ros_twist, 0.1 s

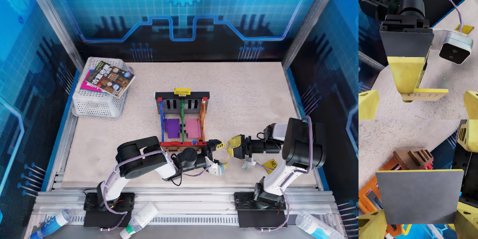R 212 -198 88, 13 95 -27, -75 27 60, 61. L 172 -165 97, 28 -95 -13, -69 -11 -71, 80. Camera -151 12 970, 49 1 -87, 0 -100 -1

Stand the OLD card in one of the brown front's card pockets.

right_twist: {linear: {x: 0.000, y: 0.000, z: 0.004}, angular: {x: 0.00, y: 0.00, z: 0.00}}
right_gripper: {position: 0.050}
left_twist: {linear: {x: -0.002, y: 0.000, z: -0.003}, angular: {x: 0.00, y: 0.00, z: 0.00}}
left_gripper: {position: 0.080}
